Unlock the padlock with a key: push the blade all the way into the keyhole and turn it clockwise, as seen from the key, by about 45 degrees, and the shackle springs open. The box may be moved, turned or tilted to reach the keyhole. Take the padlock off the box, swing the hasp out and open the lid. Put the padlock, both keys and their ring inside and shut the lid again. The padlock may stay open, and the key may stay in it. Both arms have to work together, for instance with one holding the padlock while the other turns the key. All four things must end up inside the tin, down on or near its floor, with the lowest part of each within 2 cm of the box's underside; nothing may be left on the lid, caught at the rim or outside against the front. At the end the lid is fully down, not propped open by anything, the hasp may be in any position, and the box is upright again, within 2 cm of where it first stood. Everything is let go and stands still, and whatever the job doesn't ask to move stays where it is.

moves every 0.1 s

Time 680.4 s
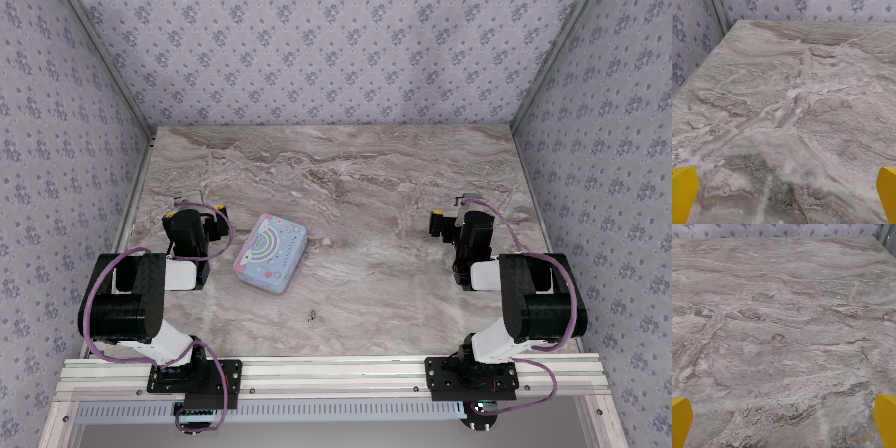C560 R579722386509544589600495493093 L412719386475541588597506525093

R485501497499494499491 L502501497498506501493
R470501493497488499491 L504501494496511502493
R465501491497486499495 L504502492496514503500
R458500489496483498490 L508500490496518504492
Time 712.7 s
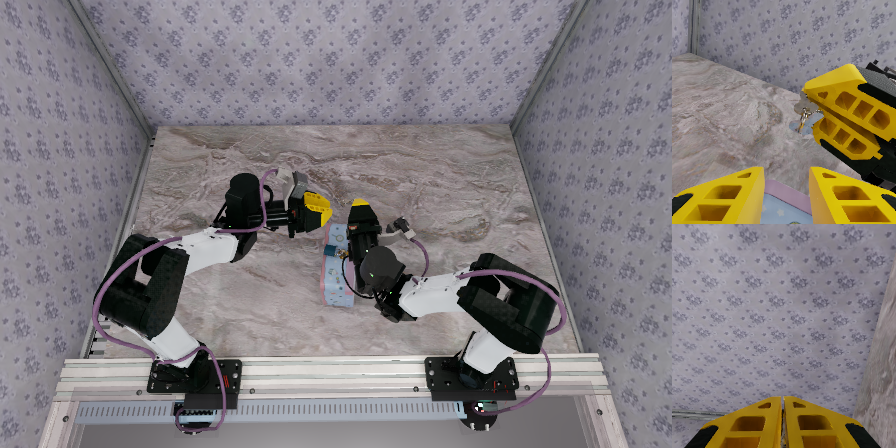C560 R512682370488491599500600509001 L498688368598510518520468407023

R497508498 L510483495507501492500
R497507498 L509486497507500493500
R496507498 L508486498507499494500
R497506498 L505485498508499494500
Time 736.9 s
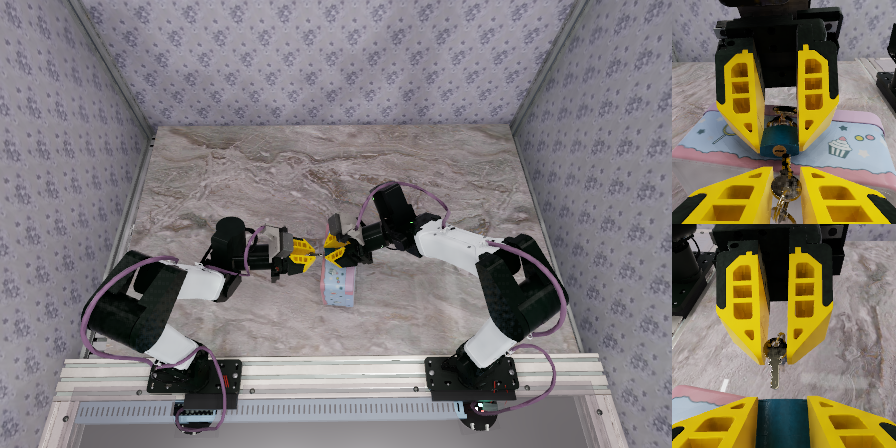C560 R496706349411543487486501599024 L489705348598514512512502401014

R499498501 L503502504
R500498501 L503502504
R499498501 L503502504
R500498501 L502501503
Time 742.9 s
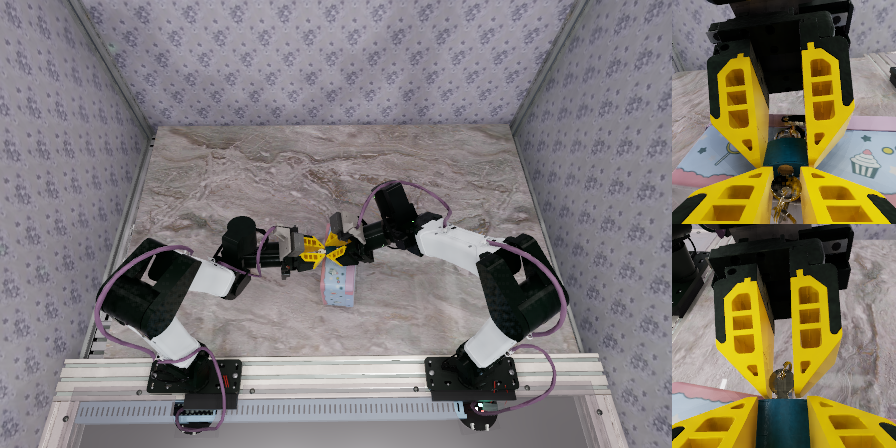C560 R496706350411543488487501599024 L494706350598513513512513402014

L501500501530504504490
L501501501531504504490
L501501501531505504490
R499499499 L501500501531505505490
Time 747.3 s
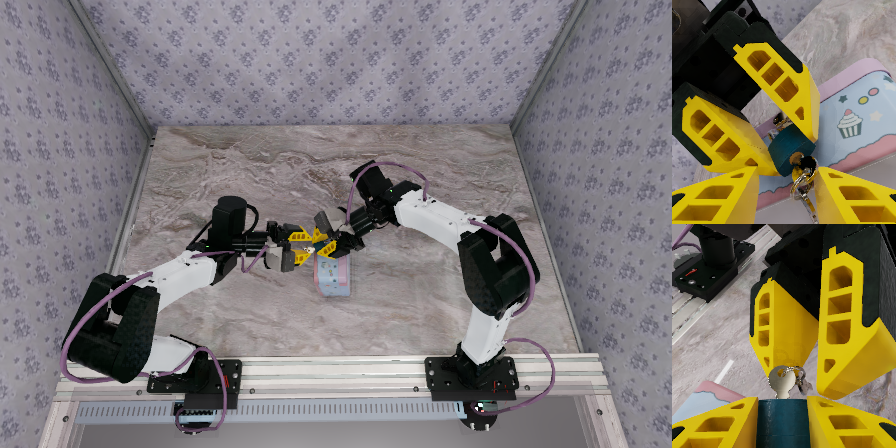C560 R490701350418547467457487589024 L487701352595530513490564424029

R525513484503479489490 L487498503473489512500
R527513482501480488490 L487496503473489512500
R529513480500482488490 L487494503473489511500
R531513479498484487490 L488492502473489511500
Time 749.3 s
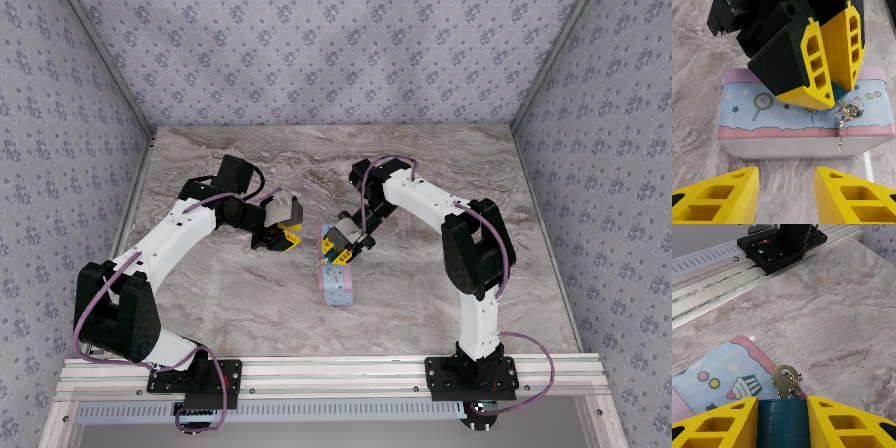C560 R498704345433554449430476567024 L481695355577563502503499400029

R533505500493502487490
R532502500493504487490
R530500500492505488490
R529502497492505488490
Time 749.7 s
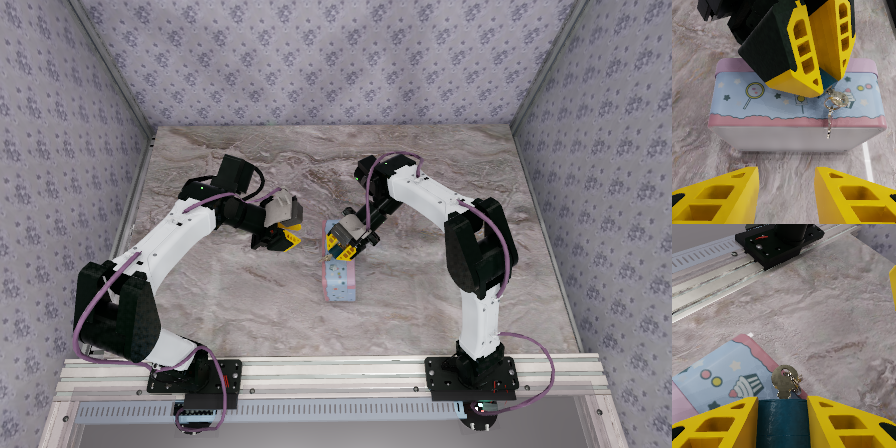C560 R500703347432555451431475568024 L481695355577563502503499400029

R527499495492506488490
R525496494492508488490
R525493494492510489490
R525491494493511489490
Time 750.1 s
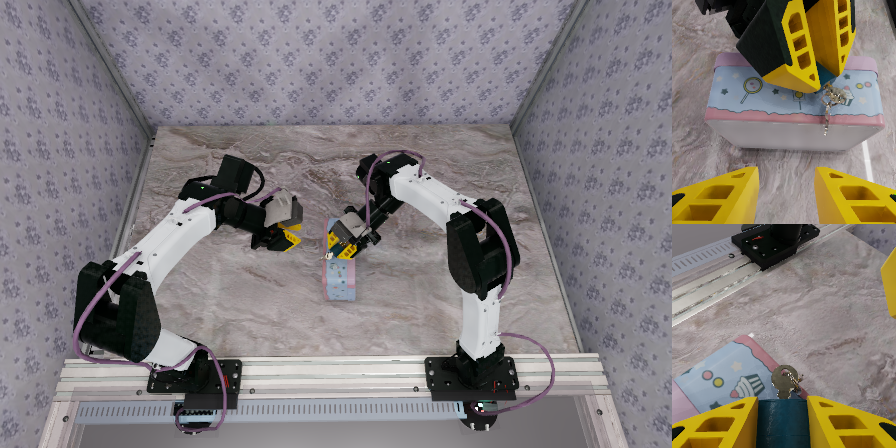C560 R500701348431555452433478571024 L481696355577563502503499400029

R525492494493511490490
R524497495493509490490
R523502495493507491490
R523504495494506491490
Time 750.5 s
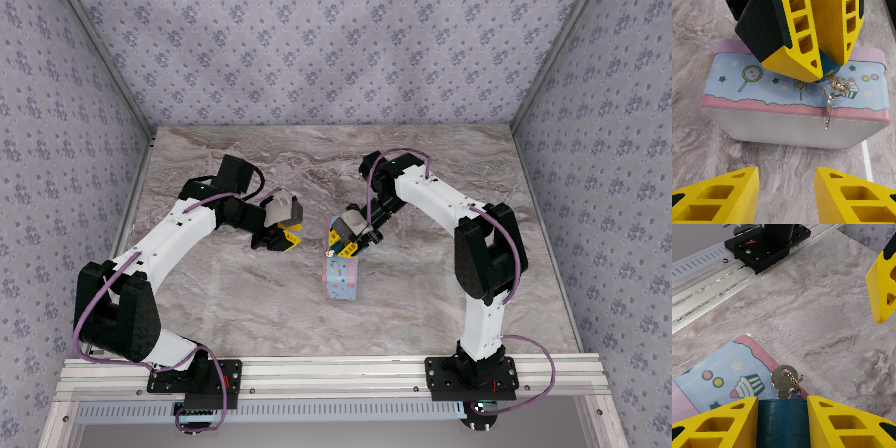C560 R501699347430555455436479574024 L481695355578563502503499400029

R523504494494505491490
R522503495494505491490
R520502495495504492490
R515502493495502493490
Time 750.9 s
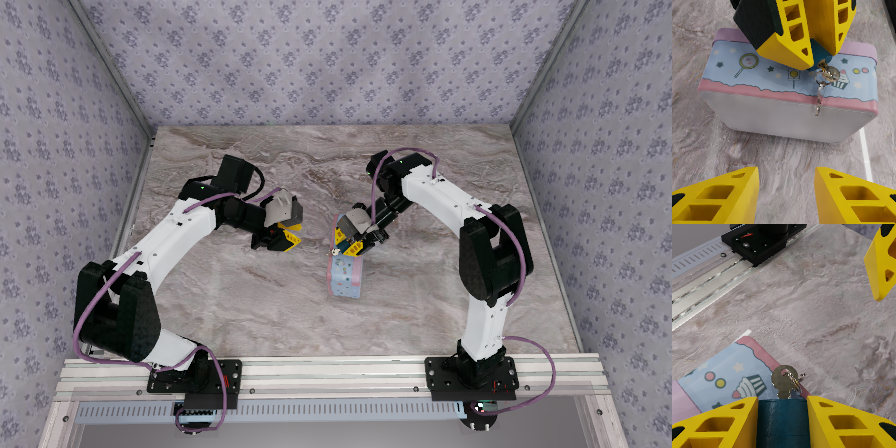C560 R505699348430557457439482577024 L481695355578563502503499400029

R510502490495500494490
R505502492496499496490
R503501494497499498490
R501500497
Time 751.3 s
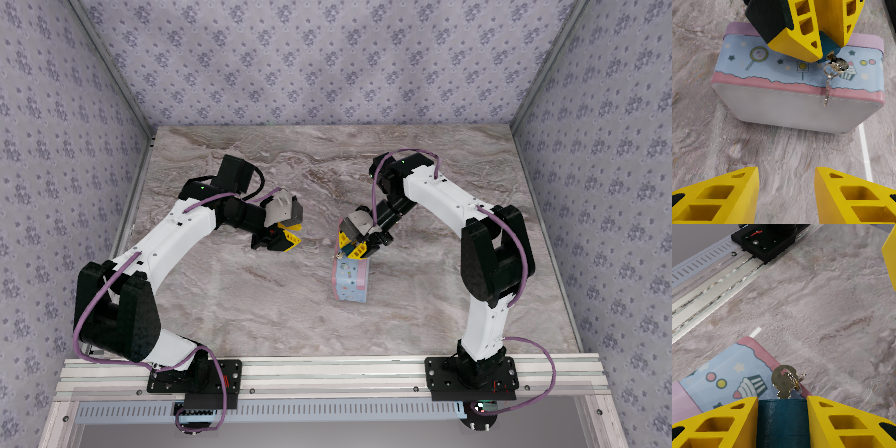C560 R507700346432558455438487578024 L481695355578563502503499400029

hold
hold
hold
hold
hold
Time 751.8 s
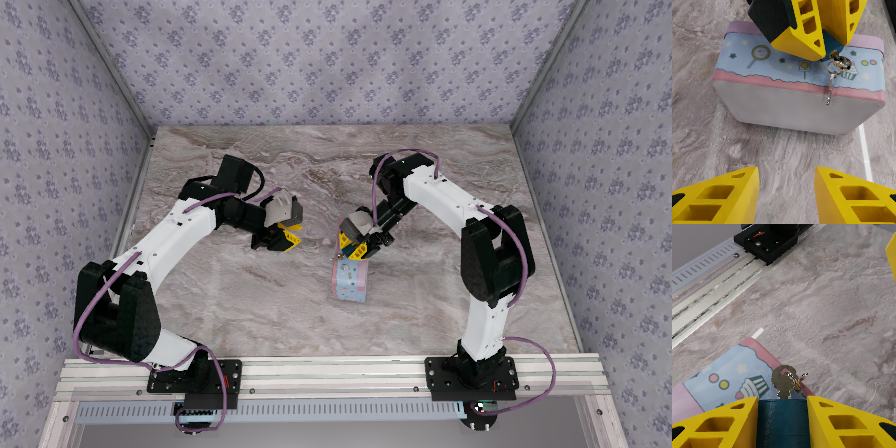C560 R507700346432558455438488577024 L481695355578563502503499400029

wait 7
R498503499
R497506498500499500490
R498509498
R499512499
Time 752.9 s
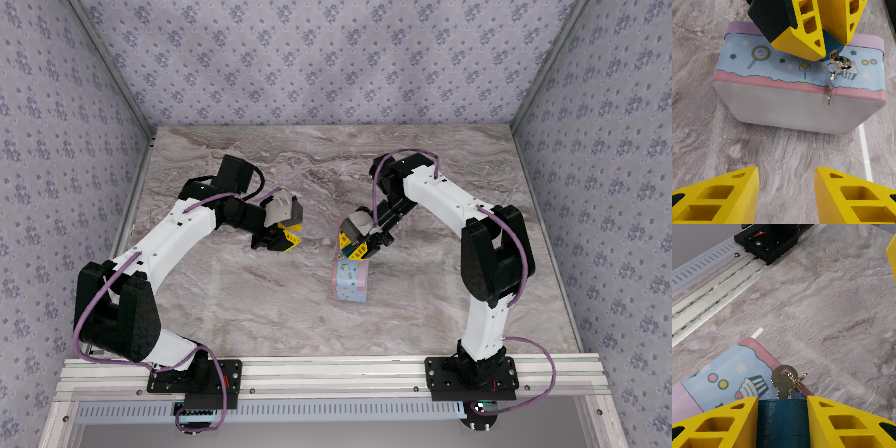C560 R507700346432558455438488577024 L481695355578563502503499400029

R499515499500498500490
R499516500
R498517501
R499520500
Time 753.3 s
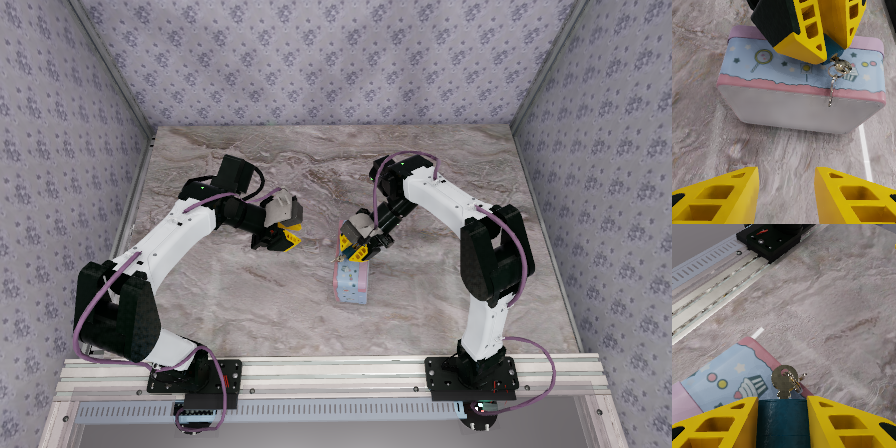C560 R507701346433558454437487576024 L481695355578563502503499400029

R499518501
R498515501
R498512502
R498511501
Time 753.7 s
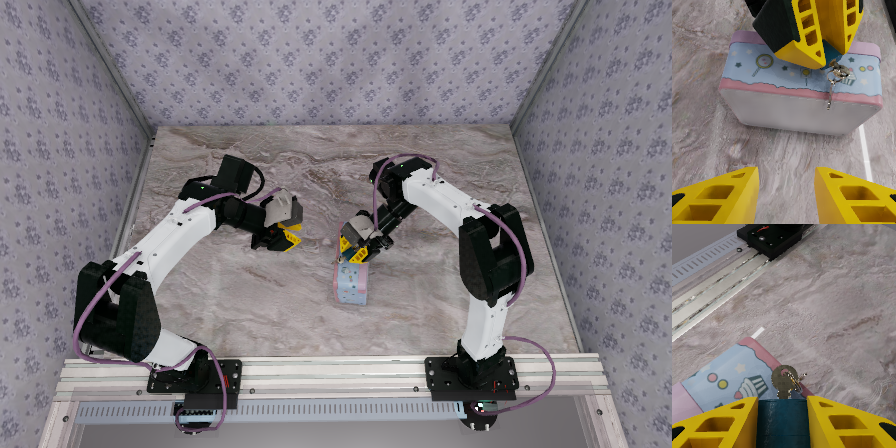C560 R507703345433558454437487576024 L481695355578563502503499400029

R498511501
R498511501
R502510499
R505508497500501500490
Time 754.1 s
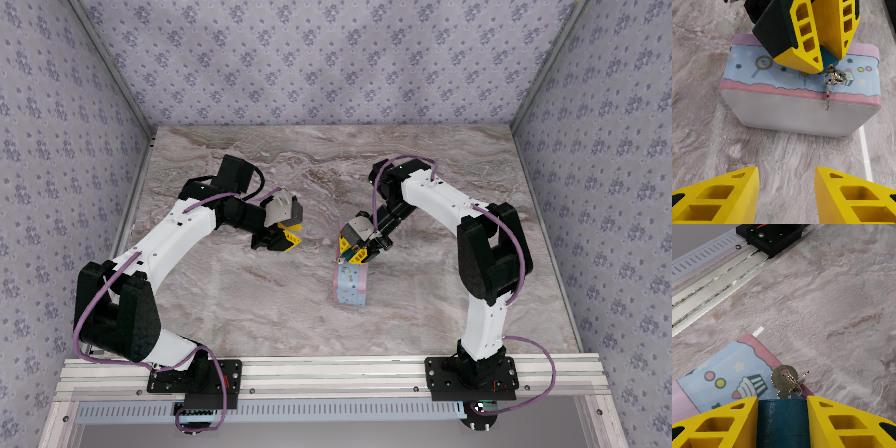C560 R507704346432557454437486576024 L481695355578563502503499400029

R508506495
R511506494
R513503496500500497490
R513498503502500497490
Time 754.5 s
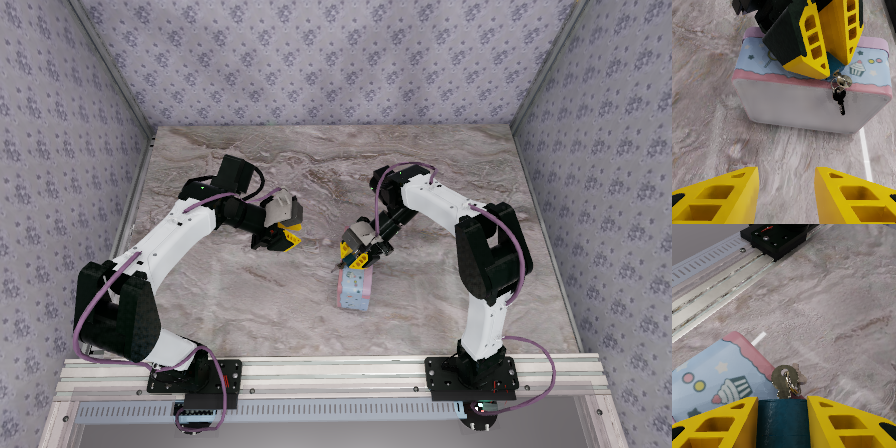C560 R508707344432555452436487576024 L481695355578563502503499400029

R514496506502501497490
R516496506501501497490
R516495507501500497490
R515495508501500496490
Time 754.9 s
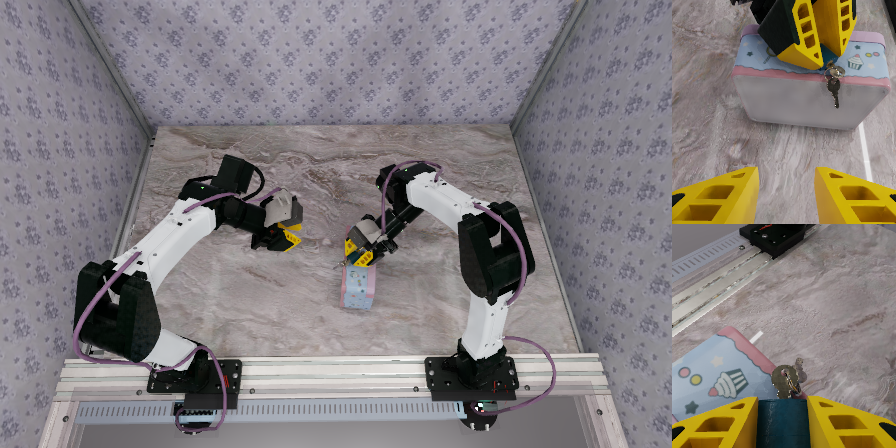C560 R510706346431555454437485576024 L481695355578563502503499400029

R514492508501502496490
R513491506500503495490
R511487504499508495490
R509480503499513495490
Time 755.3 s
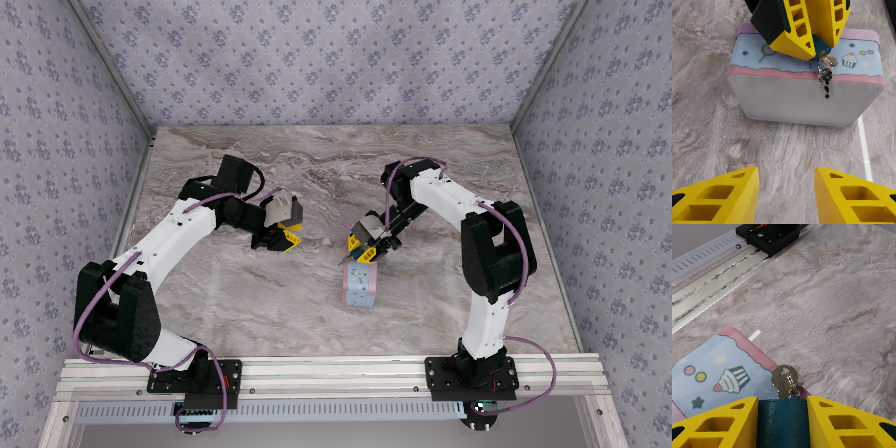C560 R512705347430555456440486578024 L481695355578563502503499400029

R508481503500511496490
R507484502501508497490
R505492503501505497490
R505497503500504497490
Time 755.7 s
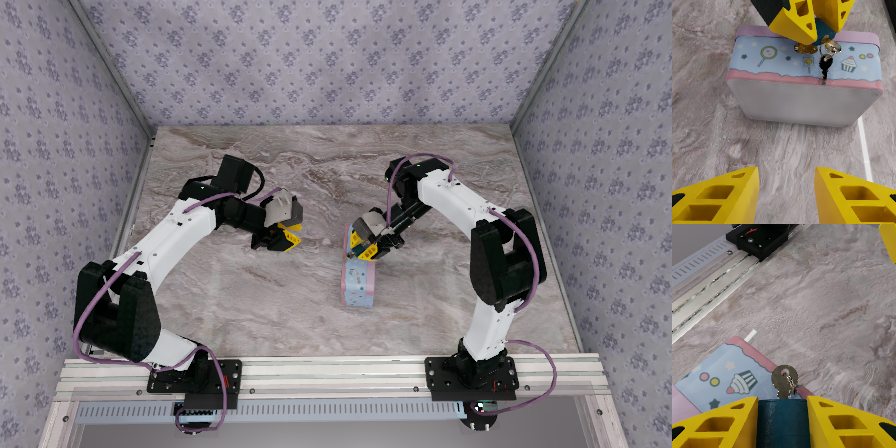C560 R512701347428556459444487582024 L481695355578563502503499400029

R505497503501504498490
R505497502501503498490
R505497502502502498490
R503497501502501498490
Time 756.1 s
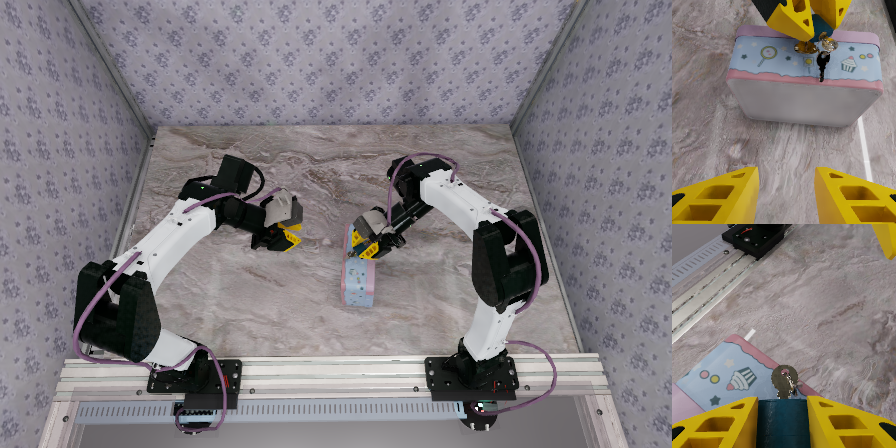C560 R513700348427557461446488583024 L481695355578563502503499400029

R502498501
hold
hold
hold
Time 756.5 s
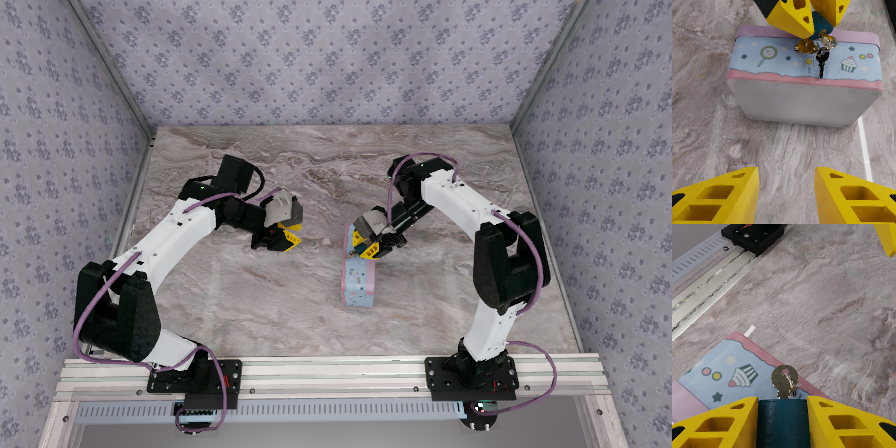C560 R514700348428558462446488583024 L481695355578563502503499400029

hold
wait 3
R498489497501502500490
R496478495502503500490
R494472491504508499490
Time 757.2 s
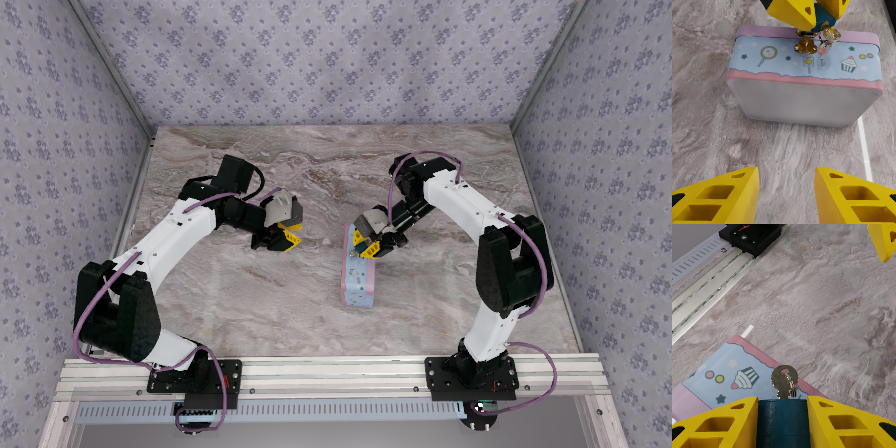C560 R514697347427559465448487585024 L481695355578563502503499400029

R492471488505512498490
R489478484506516497490
R488487482505520495490
R487494486505523495490 L503501499501501507500
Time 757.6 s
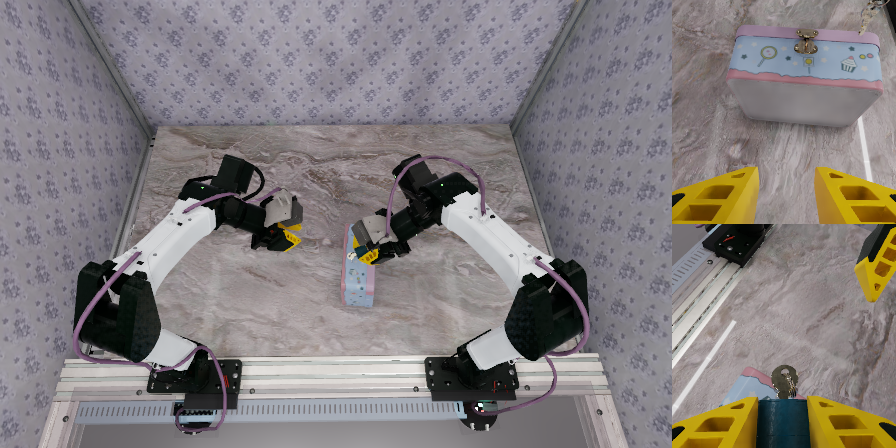C560 R512688339425563479460482590024 L481695355578563502503499400029

R485495491506525495490 L506502498502502515500
R484497496507527496490 L512502498503503521500
R484500498508528496490 L517502497504503525500
R485503500509529496490 L523506497504501527500
